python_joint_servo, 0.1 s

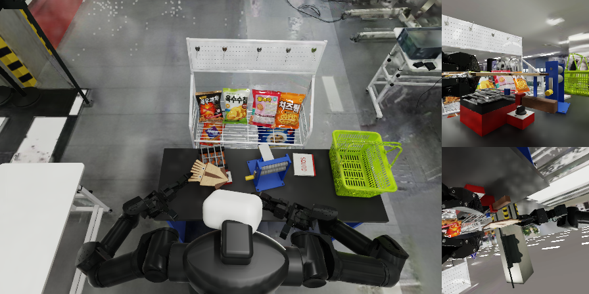R joints 13 -73 27 -118 36 -26 -20, 318 -94 184, 42 90 -9, 26 -3 96, 34. L joints 20 61 -7 -102 -49 -27 25, 429 205 167, 70 -71 1, 2 0 -100, 5. Camera -124 31 1322, 53 2 -85, 3 -100 -1
right.servo_j([0.224, -1.280, 0.478, -2.056, 0.632, -0.462, -0.352])
right.gripper.move(0.034)
left.servo_j([0.347, 1.061, -0.126, -1.789, -0.849, -0.477, 0.436])
left.gripper.move(0.005)

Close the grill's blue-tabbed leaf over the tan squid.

right.servo_j([0.064, -1.098, 0.562, -2.035, 0.296, -0.405, 0.037])
left.servo_j([0.567, 1.007, 0.010, -1.837, -0.827, -0.284, 0.461])
left.gripper.move(0.000)
